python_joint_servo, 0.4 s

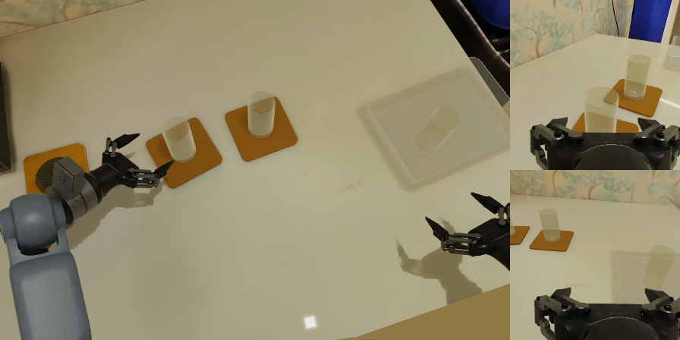R joints -117 71 70 136 25 -28 -30, 308 -330 180, 80 21 -56, 27 -96 2, 103. L joints 50 -63 -36 -88 -1 24 63, 567 209 128, 57 -67 -47, -76 -65 -1, 100. Camera 128 82 976, 38 -8 -92, -20 -98 0
right.servo_j([-2.035, 1.240, 1.223, 2.371, 0.439, -0.493, -0.530])
right.gripper.move(0.103)
left.servo_j([0.880, -1.099, -0.633, -1.530, -0.010, 0.411, 1.107])
left.gripper.move(0.100)

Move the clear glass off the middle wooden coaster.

left.servo_j([0.798, -1.178, -0.543, -1.426, 0.041, 0.377, 1.039])
left.gripper.move(0.090)
